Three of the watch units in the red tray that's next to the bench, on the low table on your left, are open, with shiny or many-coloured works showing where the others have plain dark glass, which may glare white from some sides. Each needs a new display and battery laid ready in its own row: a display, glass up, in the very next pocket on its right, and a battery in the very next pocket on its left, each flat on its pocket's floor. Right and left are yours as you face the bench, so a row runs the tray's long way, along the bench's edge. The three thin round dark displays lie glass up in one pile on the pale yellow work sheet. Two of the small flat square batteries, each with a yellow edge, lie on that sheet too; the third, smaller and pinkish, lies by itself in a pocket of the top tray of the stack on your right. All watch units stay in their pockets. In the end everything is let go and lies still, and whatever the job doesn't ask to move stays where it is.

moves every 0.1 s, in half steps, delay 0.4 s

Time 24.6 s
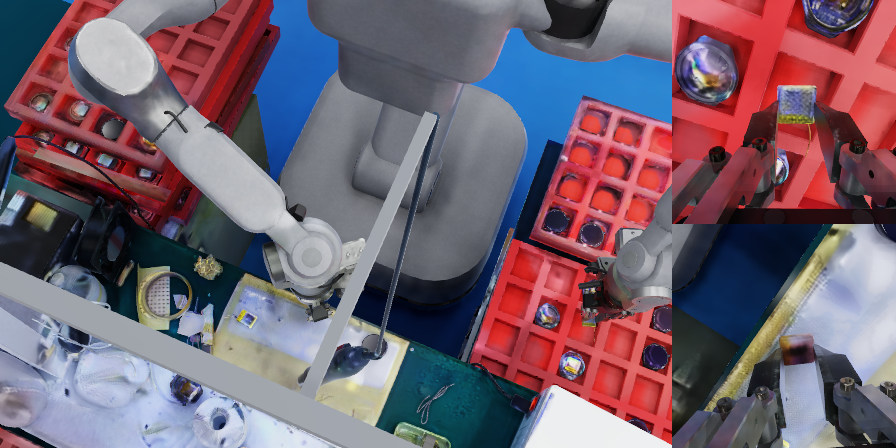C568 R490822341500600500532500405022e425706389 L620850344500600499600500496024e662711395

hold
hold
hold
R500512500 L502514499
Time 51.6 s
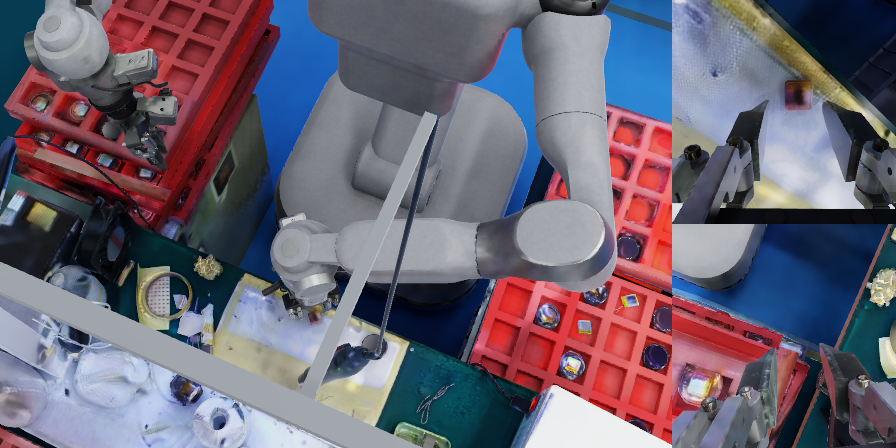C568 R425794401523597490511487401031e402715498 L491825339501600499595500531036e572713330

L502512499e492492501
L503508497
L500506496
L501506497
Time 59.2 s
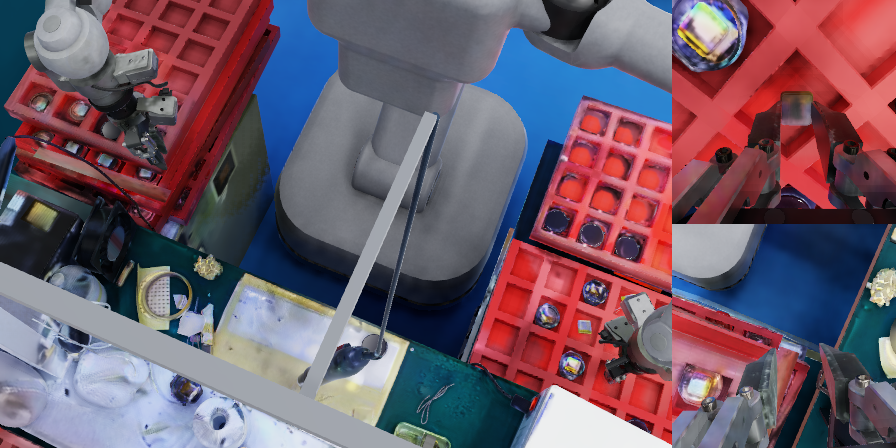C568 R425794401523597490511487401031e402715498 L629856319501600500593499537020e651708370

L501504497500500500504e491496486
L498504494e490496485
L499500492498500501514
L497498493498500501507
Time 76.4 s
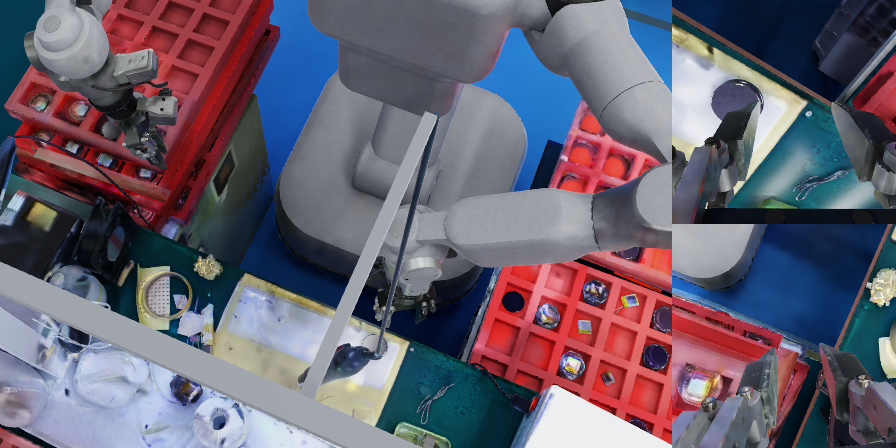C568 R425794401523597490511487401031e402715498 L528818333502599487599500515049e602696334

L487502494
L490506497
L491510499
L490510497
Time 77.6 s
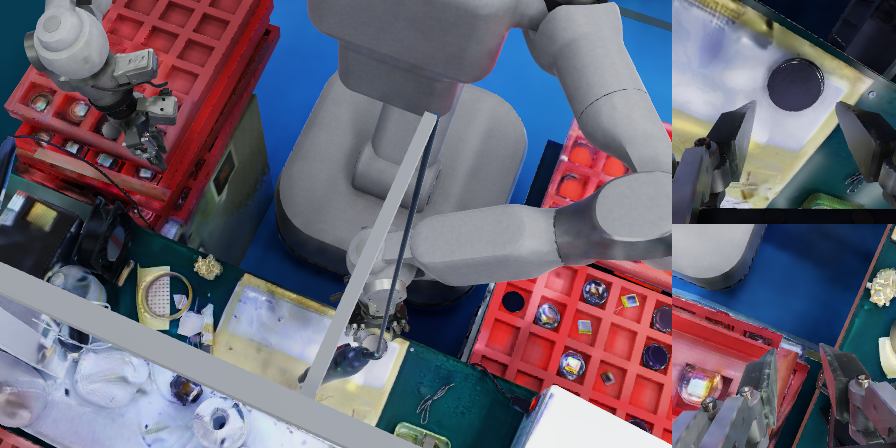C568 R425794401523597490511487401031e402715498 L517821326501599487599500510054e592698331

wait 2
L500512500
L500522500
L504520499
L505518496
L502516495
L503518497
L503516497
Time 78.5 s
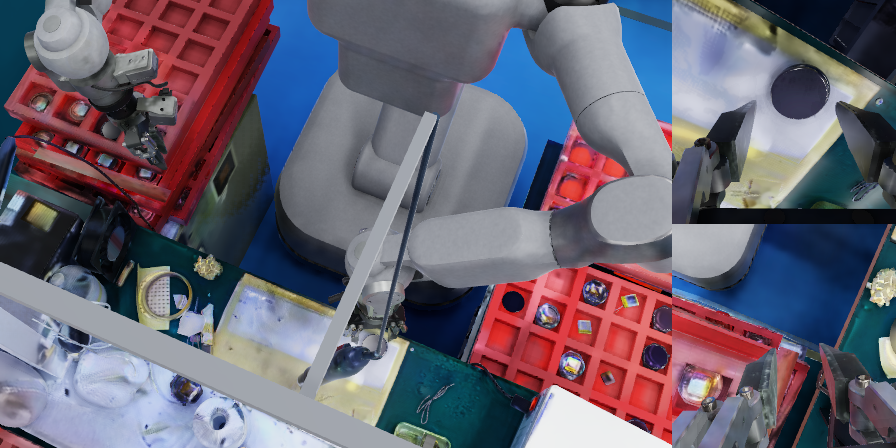C568 R425794401523597490511487401031e402715498 L516823327501599488600500510054e591699331

L503514497
L503512497
L503508497
L504506499
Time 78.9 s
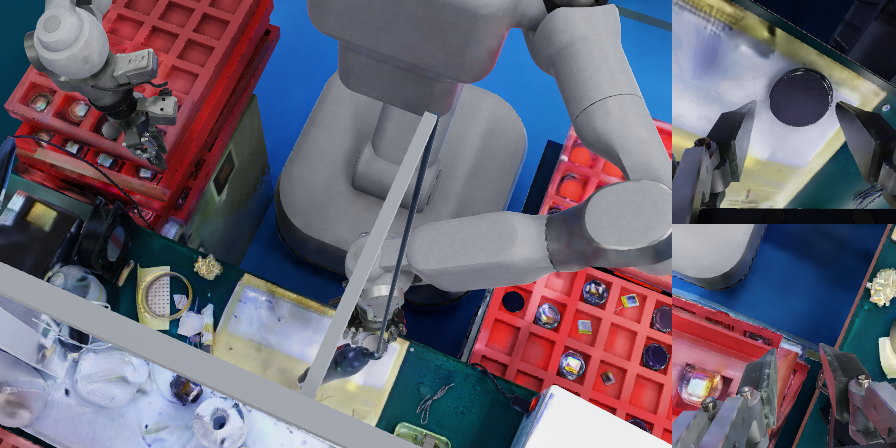C568 R425794401523597490511487401031e402715498 L516826327501599487600500510054e590701331

L504504499
L504504499
L503502497
L503502497
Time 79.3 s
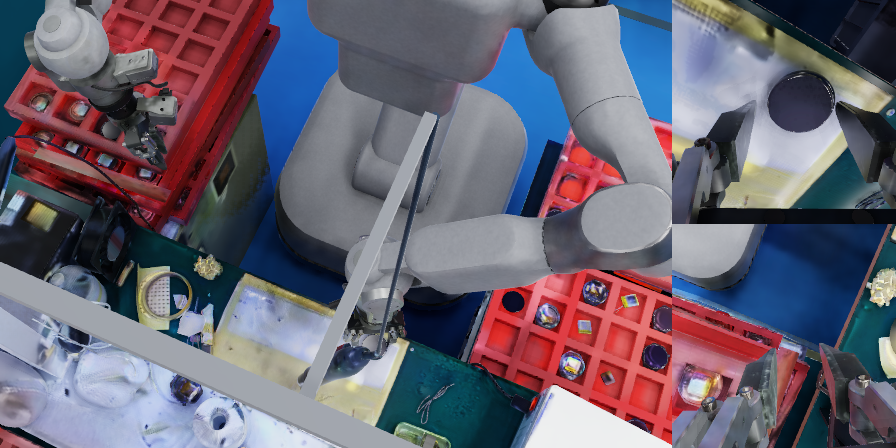C568 R425794401523597490511487401031e402715498 L516828326501599488599500510054e590702331

hold
hold
L500500500500500500483
L500500500500500500483
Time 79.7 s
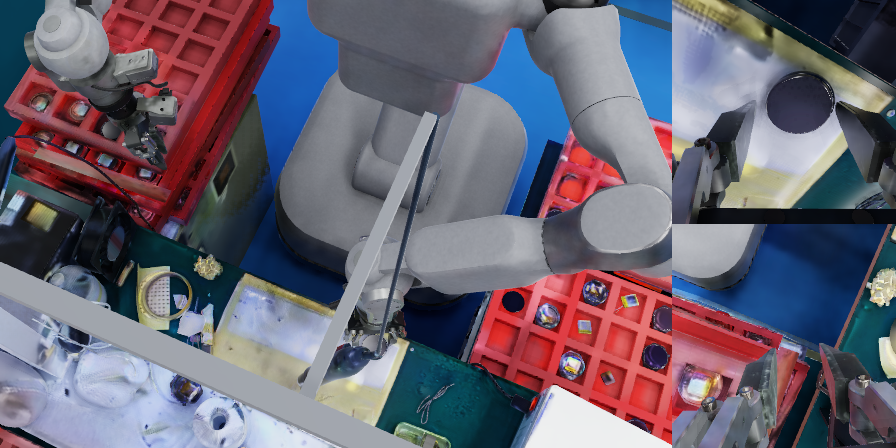C568 R425794401523597490511487401031e402715498 L517828326501599487599500510054e590702330

L500500500500500500487
L500500500500500500494
L500500500500500500494
L500500500500500500494
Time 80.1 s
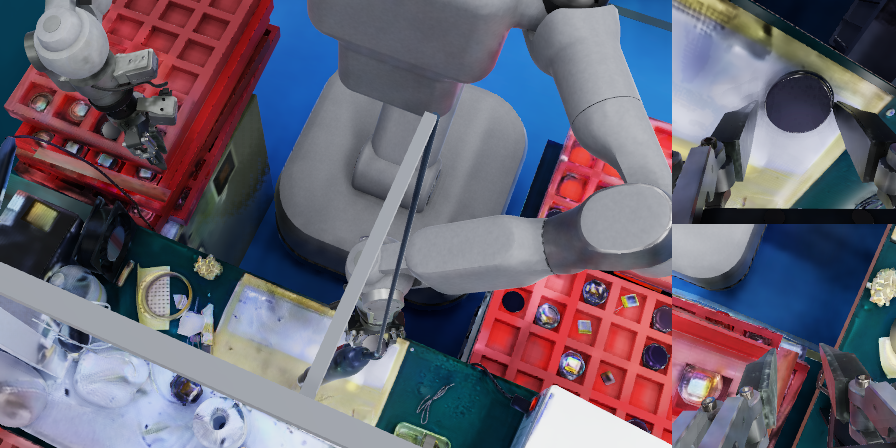C568 R425794401523597490511487401031e402715498 L517828326501599487599500510047e590702330

L500492500500500500504
L501484502
L500470504
L497460503
L494470502
L496486501
hold
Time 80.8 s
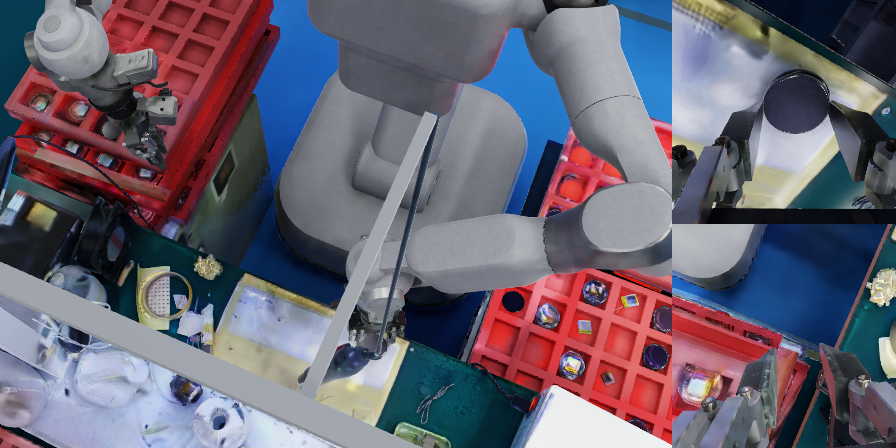C568 R425794401523597490511487401031e402715498 L517827326502599487599500510043e590701331

hold
hold
hold
hold
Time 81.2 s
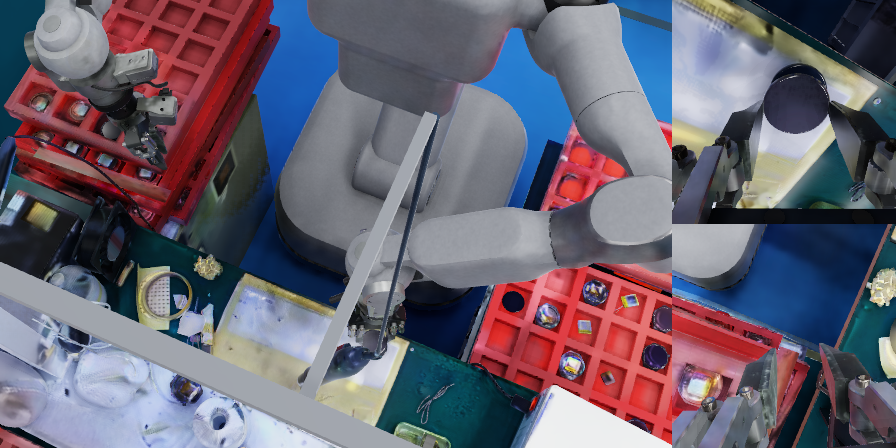C568 R425794401523597490511487401031e402715498 L517823327501599487600500510043e591699331

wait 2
L513490506
L525480514
L547486521500494500500
L562498528499490498500
L567506530501490497500
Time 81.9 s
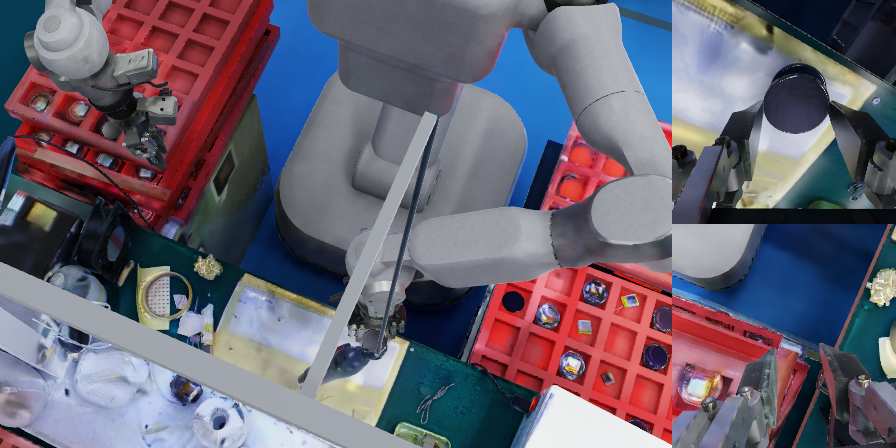C568 R425794401523597490511487401031e402715498 L517822327501599487599500510043e592699331

L567512524502490499500
L570520514500488500500
L571522511500490500500
L568524510502490499500
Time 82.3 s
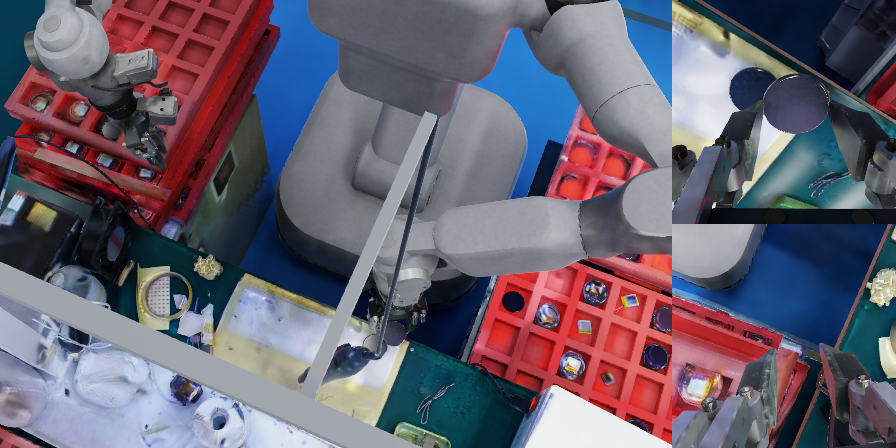C568 R425794401523597490511487401031e402715498 L527820331502599487599500516043e601697334

L571526507502488499500
L568526504500488500500
L569528506500488500500
L569530506502490499500
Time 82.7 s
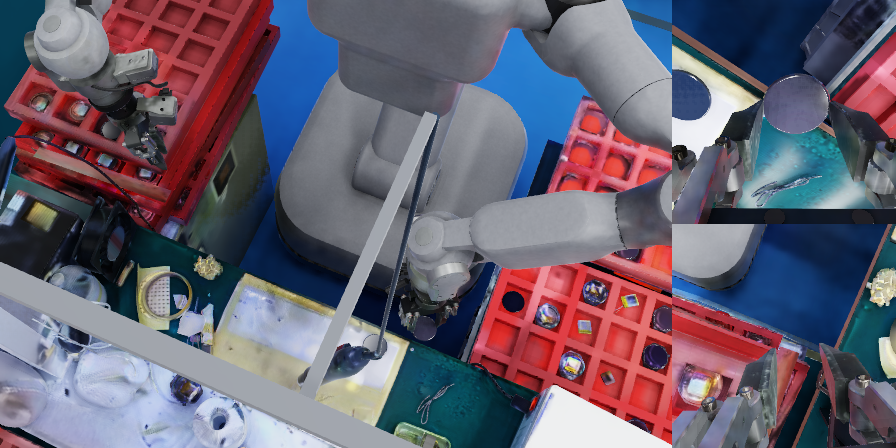C568 R425794401523597490511487401031e402715498 L540823333503599487597500523043e612698338

L571530505501490497500
L571530505501488497500
L571532505502488499500
L570532503502488499500
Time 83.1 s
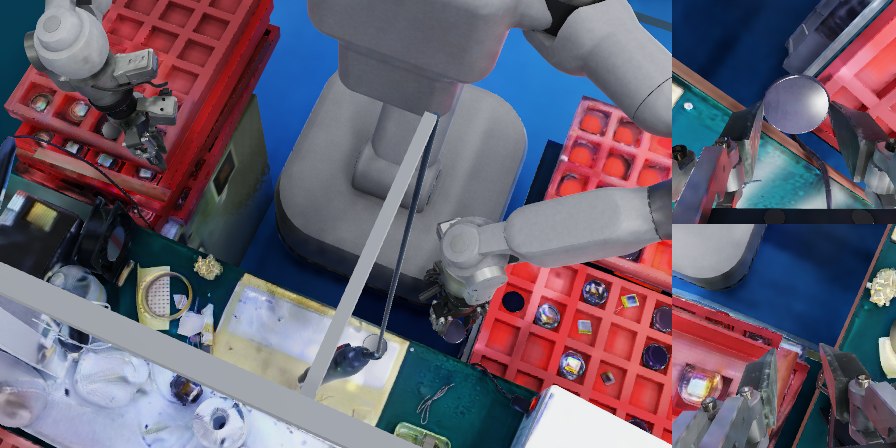C568 R425794401523597490511487401031e402715498 L554828333504599487595501532043e623700343

L570532503502488499500
L572532502500488500500
L572532502500488500500
L570536503501488497500e528506528
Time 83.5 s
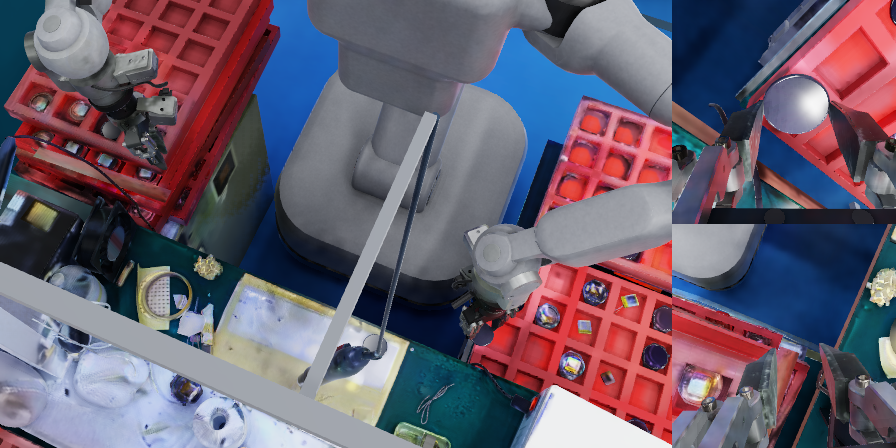C568 R425794401523597490511487401031e402715498 L567834333505599488592500539043e633701350

L568538499501488497500e521506522
L568538499502490499500
L558538501502494499500
L548538501
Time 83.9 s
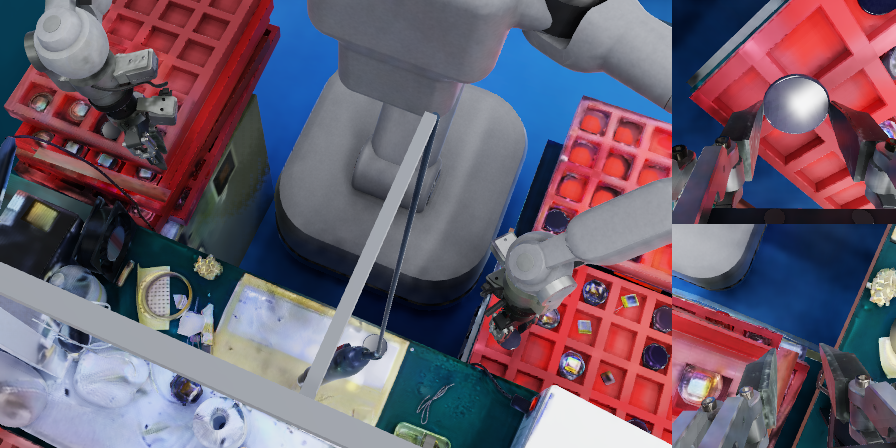C568 R425794401523597490511487401031e402715498 L581839333505599488588501547043e641704357

L534542500
L526542501
L516532502
L510526503
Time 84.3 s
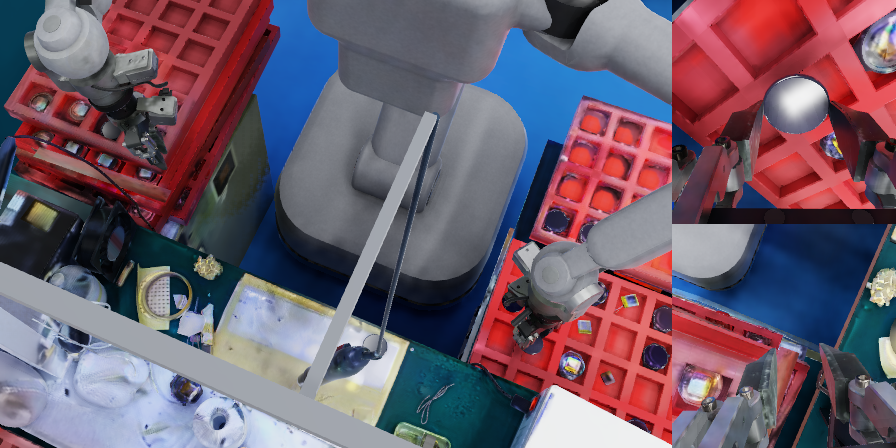C568 R425794401523597490511487401031e402715498 L592846332506599489585501552043e645705361

L506524500
L506522498
L506516498
L504516500
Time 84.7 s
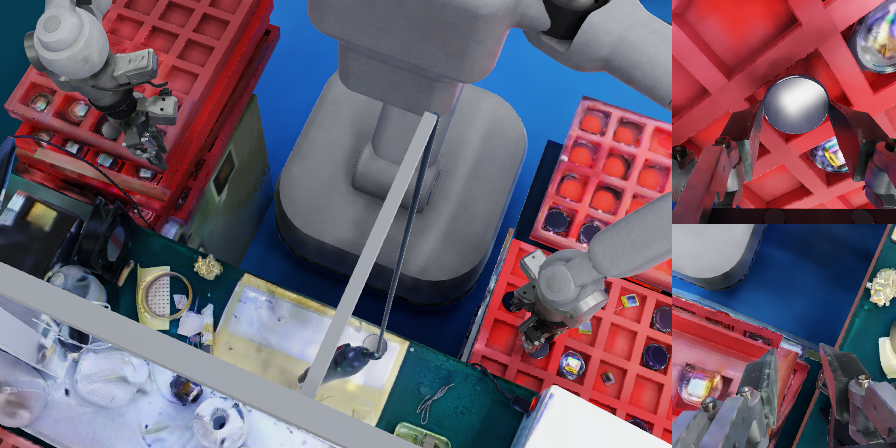C568 R425794401523597490511487401031e402715498 L595853332506599489585500552043e643707359

L503516501
L503518501
L504514499
L504512499
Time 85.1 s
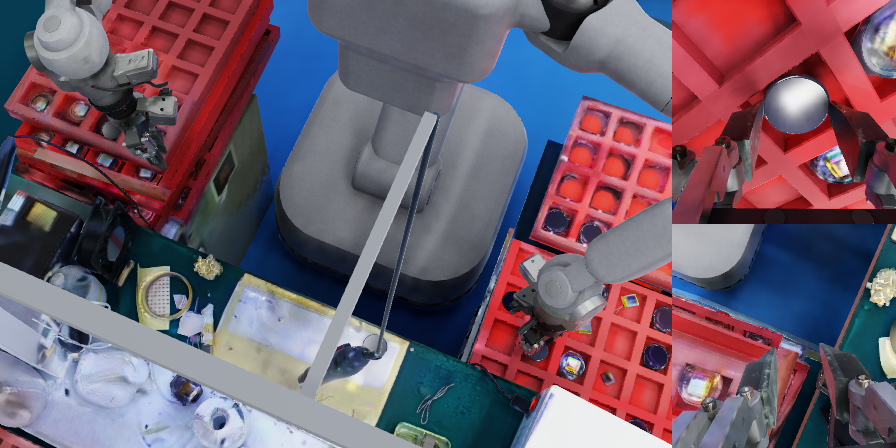C568 R425794401523597490511487401031e402715498 L596856332506599489585500552043e641708357

L502506499500498500514
L503504501500500500505
hold
L503502503
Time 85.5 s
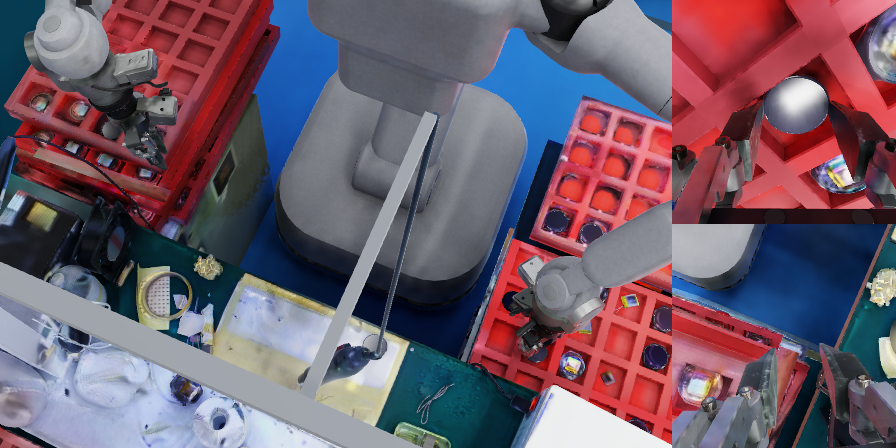C568 R425794401523597490511487401031e402715498 L596859331506599489585500552043e640709355

L503502503
L503502503
L501502504
hold
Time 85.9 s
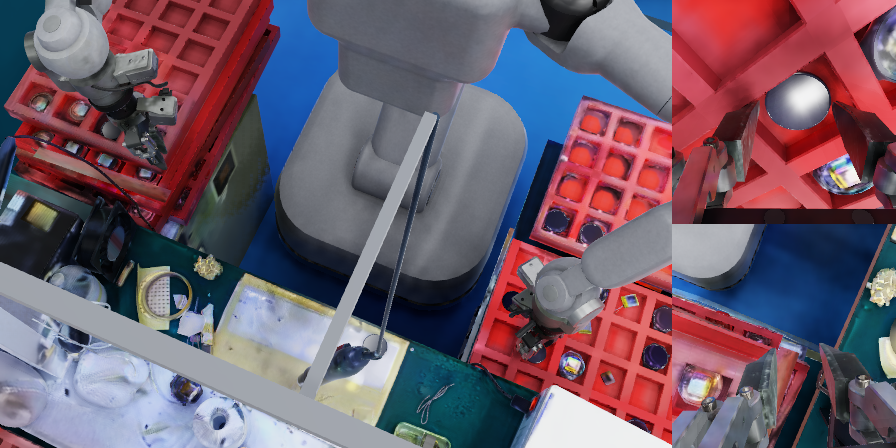C568 R425794401523597490511487401031e402715498 L596859331506599489585501553049e639710355

hold
hold
hold
L498482501
L495464504
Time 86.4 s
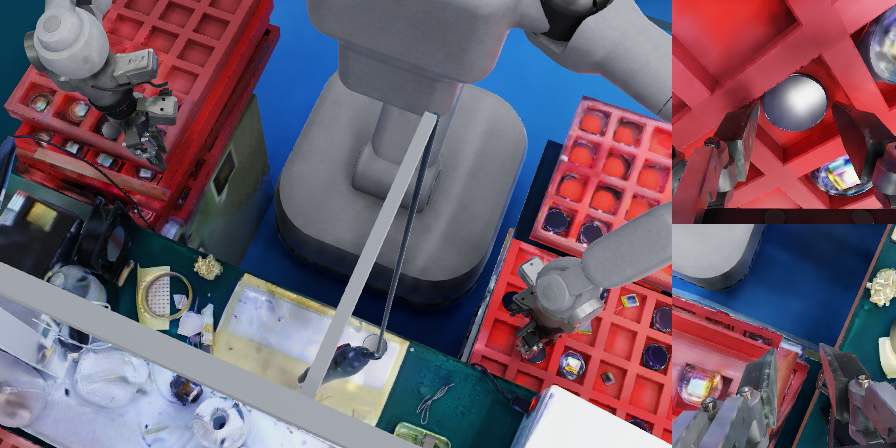C568 R425794401523597490511487401031e402715498 L596859331506599489585500552049e640709355

L474438504500502500500
L455420505500506500500
L423420500499512503500
L406426500499516503500
L399430498499518503500
L399430500497516503500
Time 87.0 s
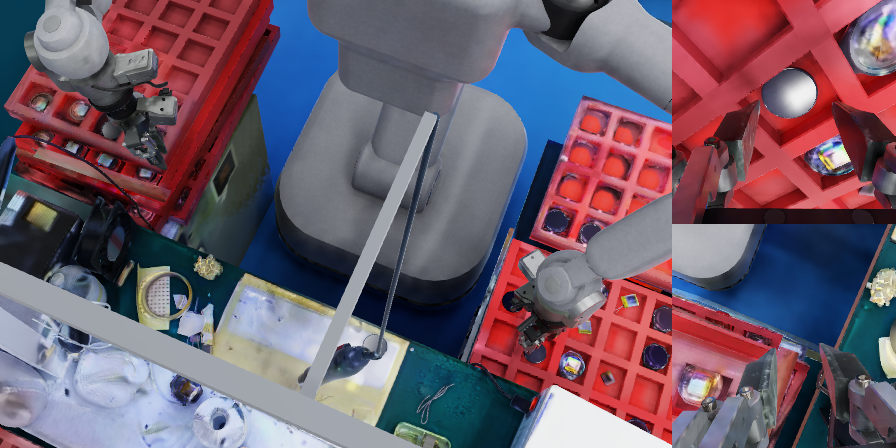C568 R425794401523597490511487401031e402715498 L594849333508599490586498551049e642706358

L401432499497516503500
L404434501499518503500
L416444498498516501500
L424454497498512501500
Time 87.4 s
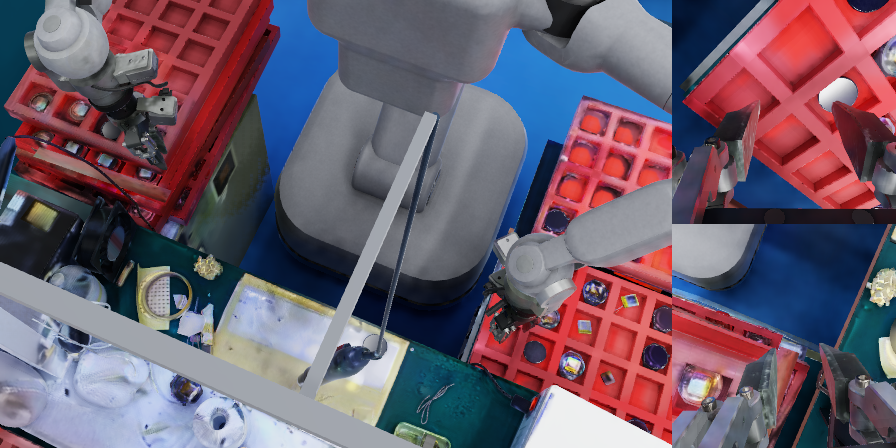C568 R425794401523597490511487401031e402715498 L578837333507599489590499543049e638702355

L433462498498510501500
L432468496499510503500
L429476499501512502500
L439484498498510501500
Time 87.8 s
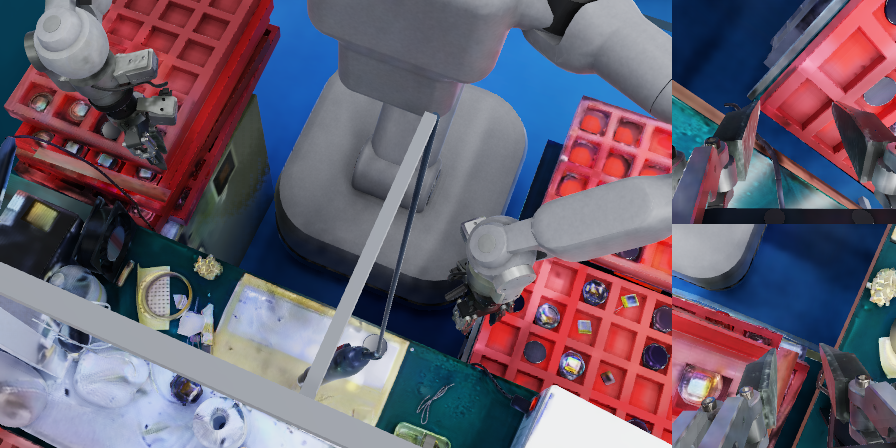C568 R425794401523597490511487401031e402715498 L559825334505599488595499532049e628697347

L451492500498508501500
L444496500500508500500
L431498494500508500500
L448498492500506500500
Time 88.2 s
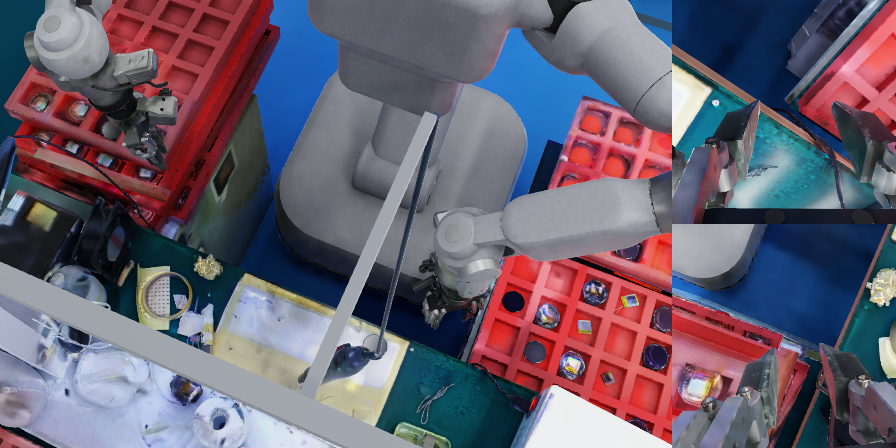C568 R425794401523597490511487401031e402715498 L548820334503599488597500525049e619695341

L451496489500506500500
L443496485500508500500
L456496487498506501500
L472496487500504500500
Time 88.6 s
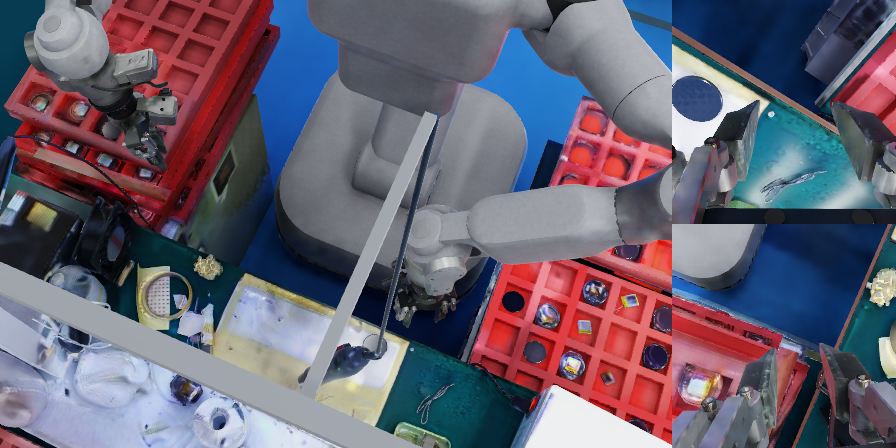C568 R425794401523597490511487401031e402715498 L536820334503599488598500519049e609695336

L472496489500504500500
L463496482498504501506
L466498485500504500506
L472500487500504500505
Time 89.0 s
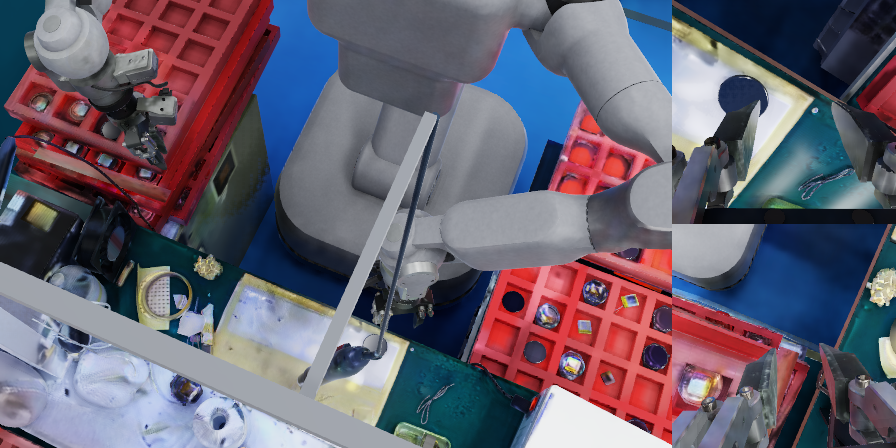C568 R425794401523597490511487401031e402715498 L528819332502599487599500515049e600695334

L477500490
L484504493
L489508494
L490510495
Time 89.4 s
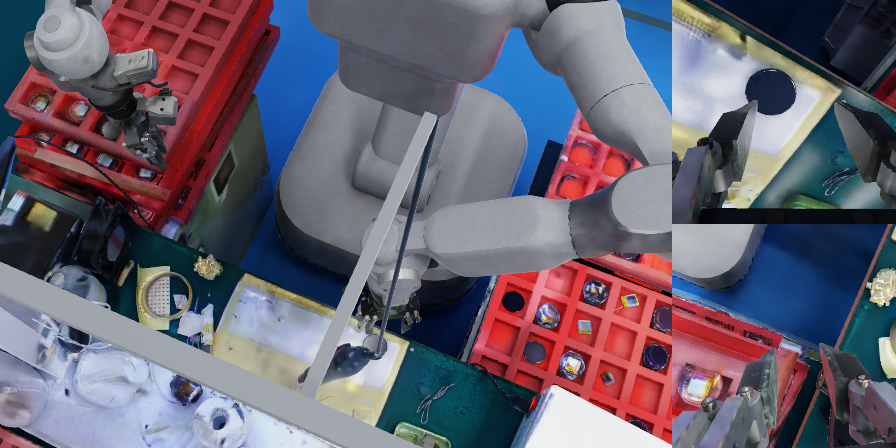C568 R425794401523597490511487401031e402715498 L521819329502599487599500511054e595695332

L487510494
L487510494
L492506495
L495502498
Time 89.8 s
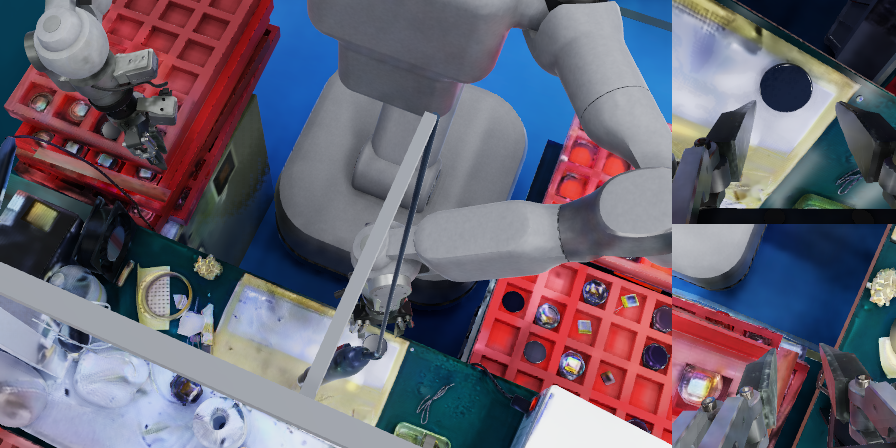C568 R425794401523597490511487401031e402715498 L519820328502599487599500511054e593696332

L496500500
L496498501
hold
hold
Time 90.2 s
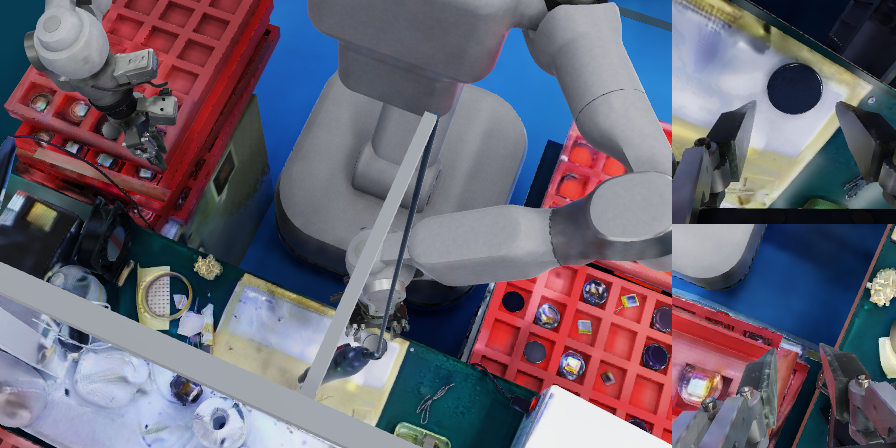C568 R425794401523597490511487401031e402715498 L517822327502599487599500511054e591697331

hold
L500512500
L502524499
L505532496
L507534495
L505524496
L504516499
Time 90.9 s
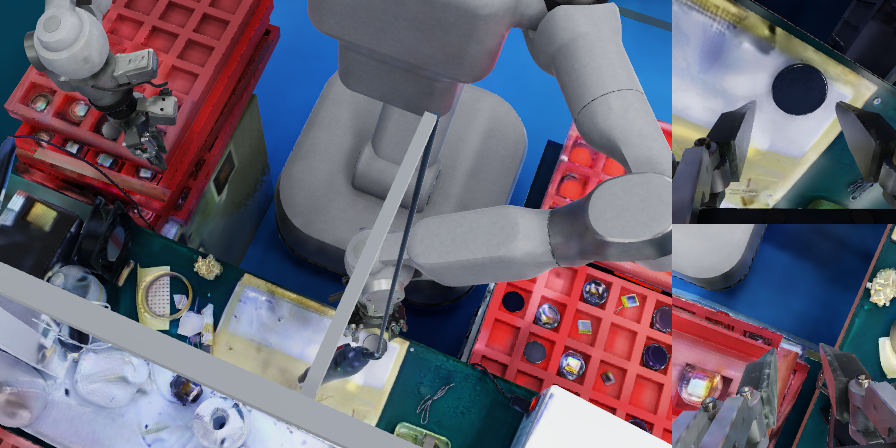C568 R425794401523597490511487401031e402715498 L516823327501599487599500511054e590698331

L501510497
L502508499
L504506499
L502504499
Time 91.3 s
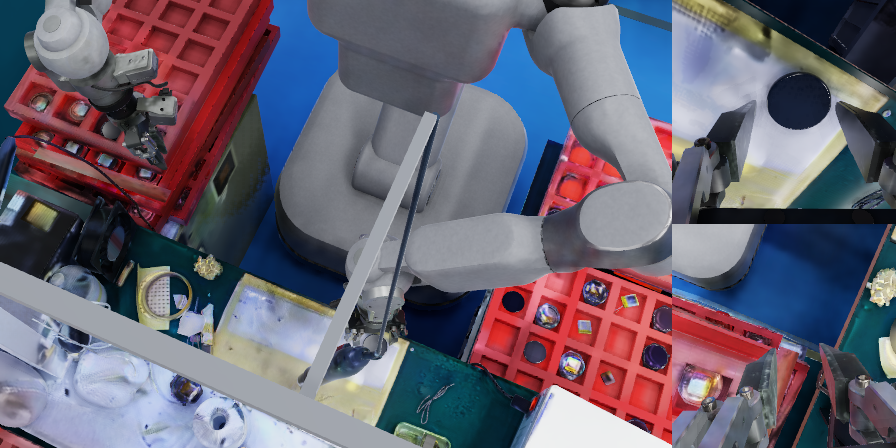C568 R425794401523597490511487401031e402715498 L517828326501599487599500511054e589701331

L502504499500502500483
L503502501500502500483
L504502500502500499486
L503502501500500500494
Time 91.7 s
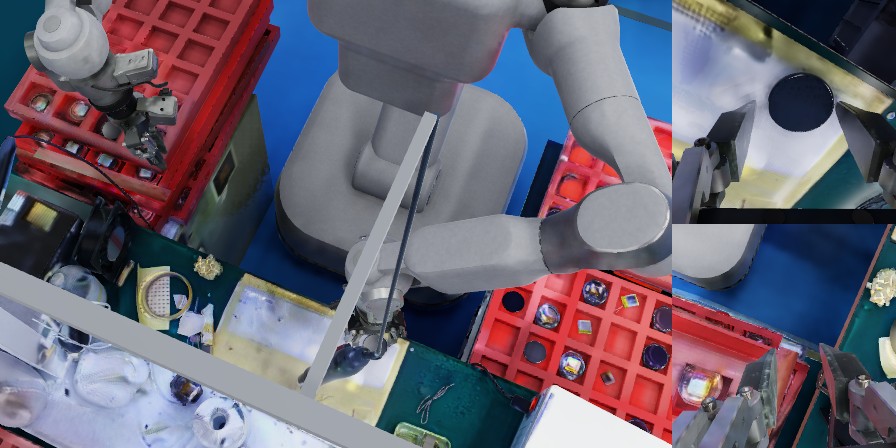C568 R425794401523597490511487401031e402715498 L517829326501599487599500511054e589702330

L503502501500500500494
L503502501500500500494
L503494501500500500504
L501486502
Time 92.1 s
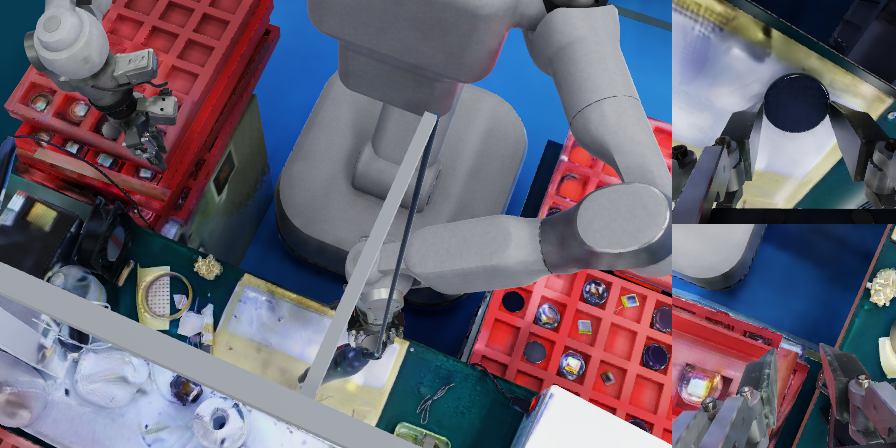C568 R425794401523597490511487401031e402715498 L517829326501599487599500510043e589701330

L500470504
L496460501
L496470500
L495486498
L497496499
L497496499
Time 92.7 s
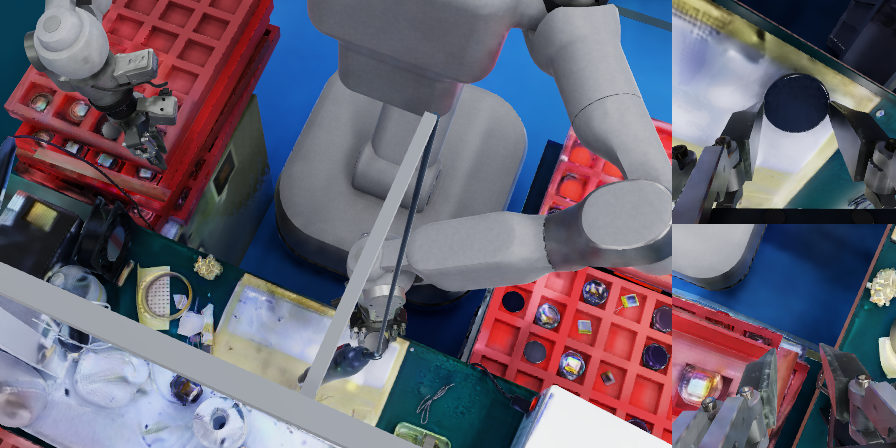C568 R425794401523597490511487401031e402715498 L518826327502599487599499510043e590700331

L497496499
L497496499
L497496499
hold
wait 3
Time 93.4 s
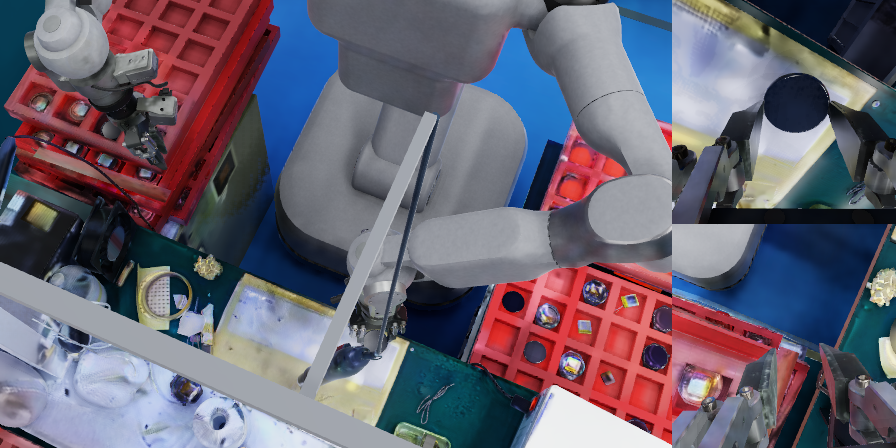C568 R425794401523597490511487401031e402715498 L517824327501599487599500510043e591698331

L510488509
L521476516
L542480525500496500500
L559492531500492500500
L566498537501492497500
L564502538502492499500
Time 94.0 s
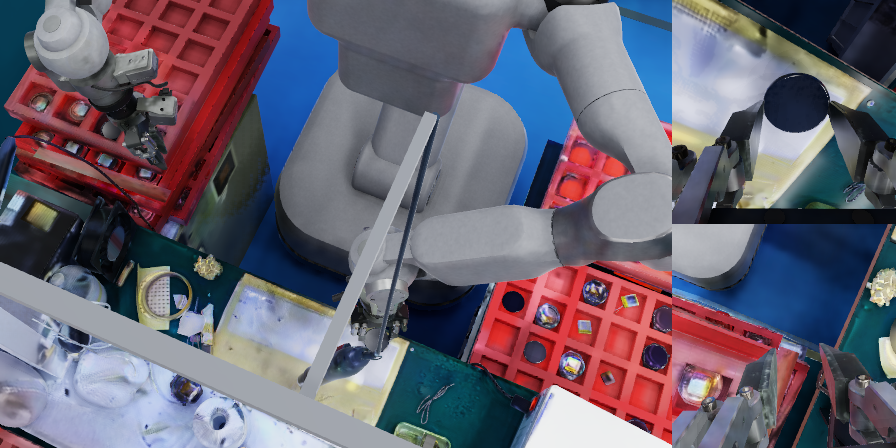C568 R425794401523597490511487401031e402715498 L519822328501599487599500510043e593697332

L565506535500492500500
L567510534500490500500
L565514535500492500500
L567516534500492500500
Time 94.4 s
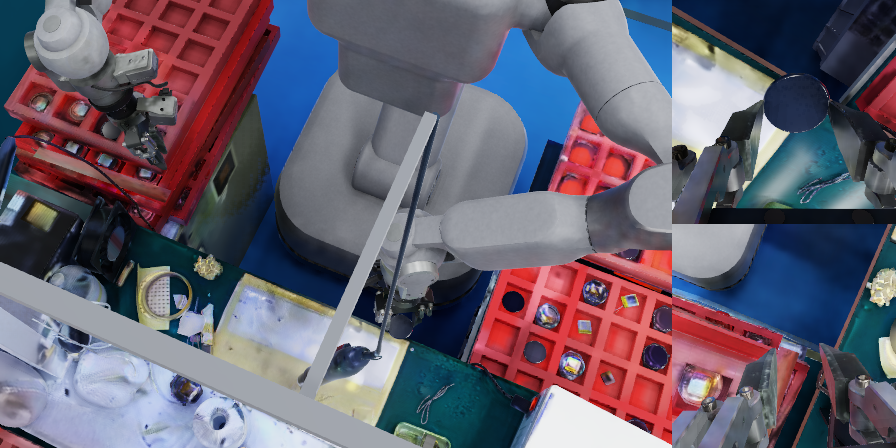C568 R425794401523597490511487401031e402715498 L531820334502599487599500516043e604695335

L565518535502492499500
L564520533502490499500
L565520531499490498500
L565520531499492498500
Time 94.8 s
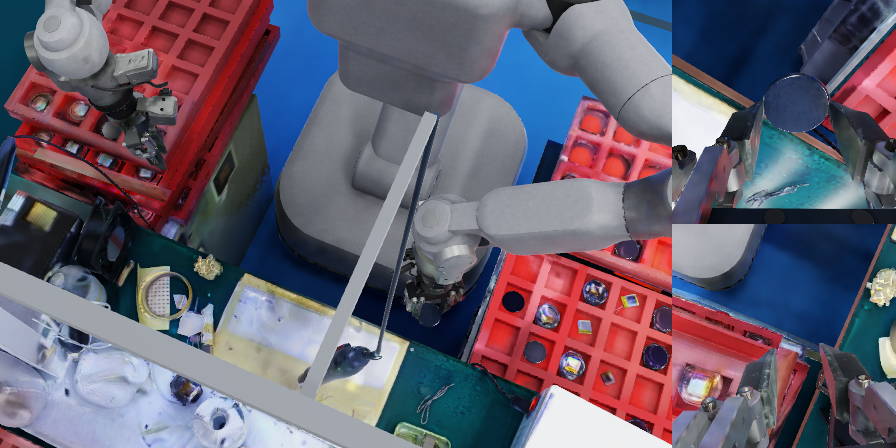C568 R425794401523597490511487401031e402715498 L544822340503599487597501523043e615696339

L564522533502492499500
L565524531502490499500
L565524531502490499500
L565522529500490500500
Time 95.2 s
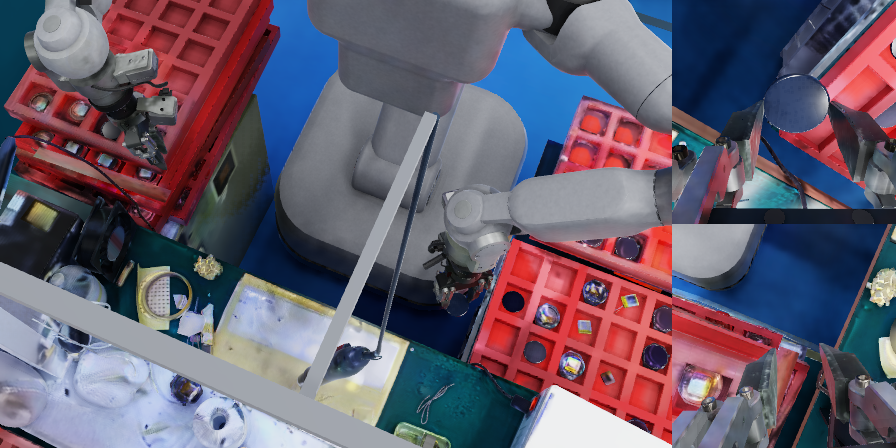C568 R425794401523597490511487401031e402715498 L555825345504599487596500528043e625698344

L565524531500490500500
L563524531502490499500
L563524531502490499500
L565524531500490500500
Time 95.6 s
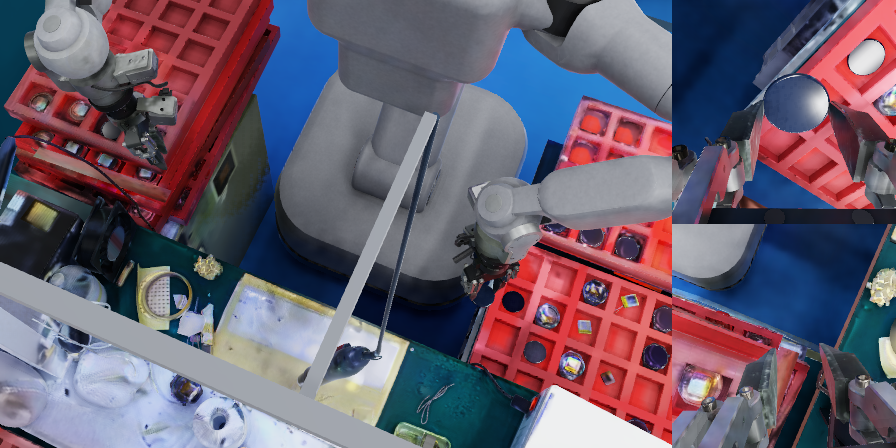C568 R425794401523597490511487401031e402715498 L568830351504599488594500534043e635700352

L563524531502490499500
L563524531502490499500
L565524529500490500500
L565526531502490499500
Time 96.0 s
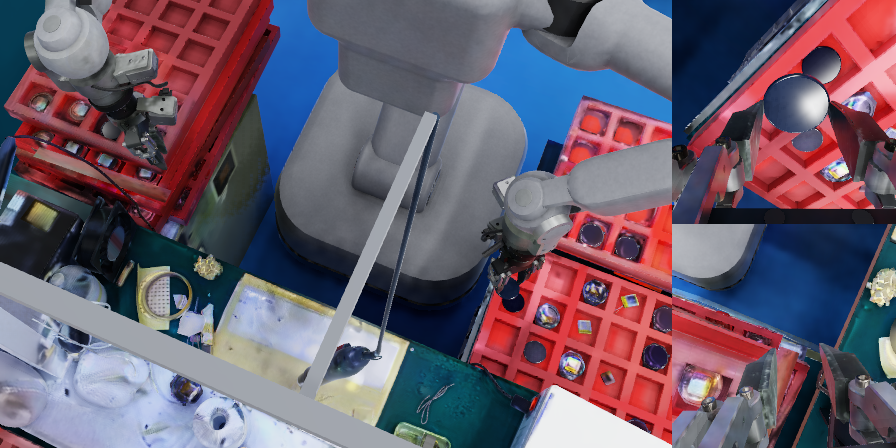C568 R425794401523597490511487401031e402715498 L581834356505599488591500541043e647703365

L562528528500488500500e542552642
L562530523500488500500
L564532527502490499500
L557534519499492498500
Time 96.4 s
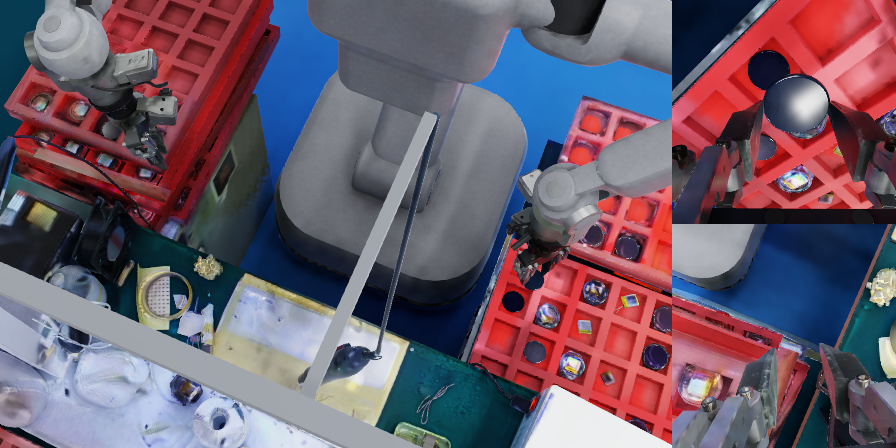C568 R425794401523597490511487401031e402715498 L595840363506599489589500546043e660711389

L547536516
L535540512
L525540510
L516530502
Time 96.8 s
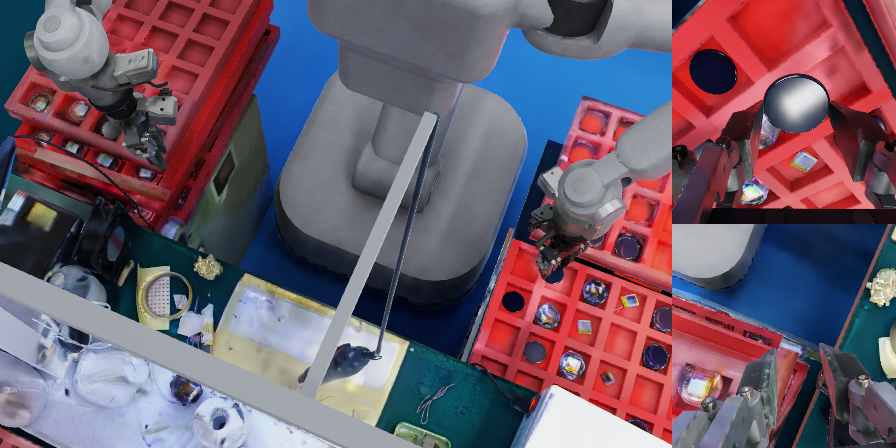C568 R425794401523597490511487401031e402715498 L605845366506599489586501552043e664716408

L511524500
L506524500
L506522498
L506514498
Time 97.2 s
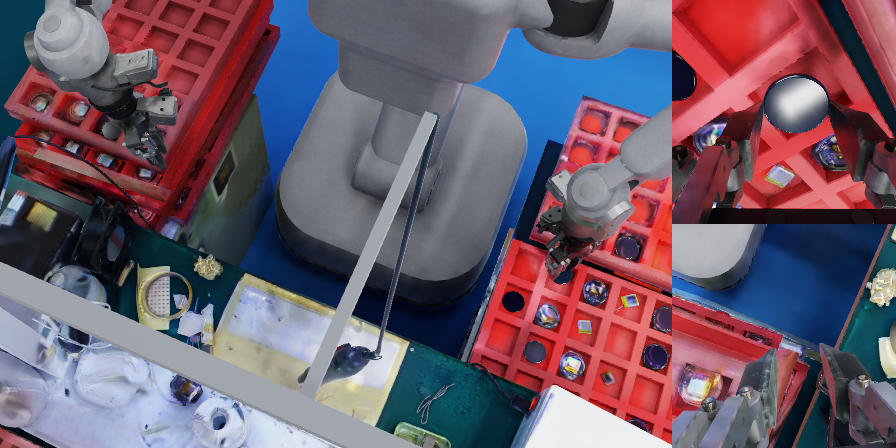C568 R425794401523597490511487401031e402715498 L610852368506599489585500553043e664716408

L506512498
L504514499
L506516498
L506514498
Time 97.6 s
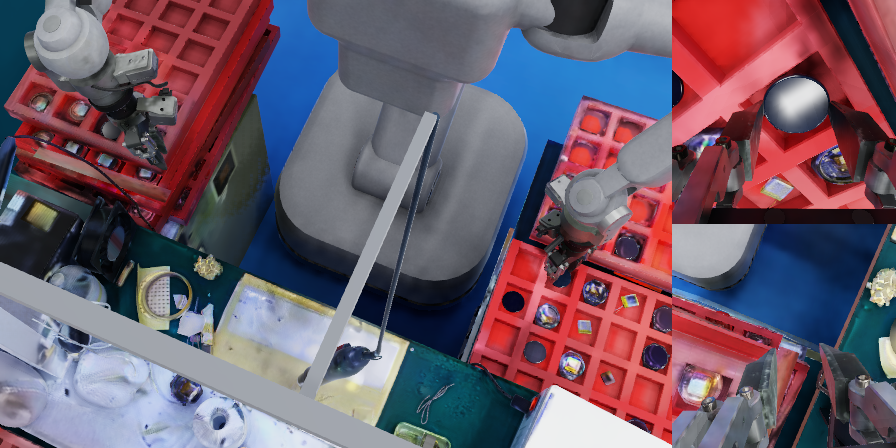C568 R425794401523597490511487401031e402715498 L611856368507599489585500553043e664717404

L504512499
L503506501502500499514
L504502500502500499505
L504502500
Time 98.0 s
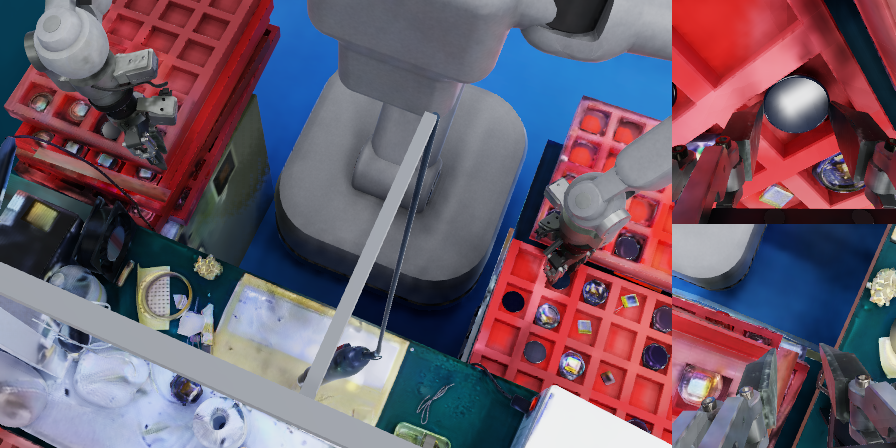C568 R425794401523597490511487401031e402715498 L611859367507599489585500553043e663719403

L504502499
hold
hold
hold
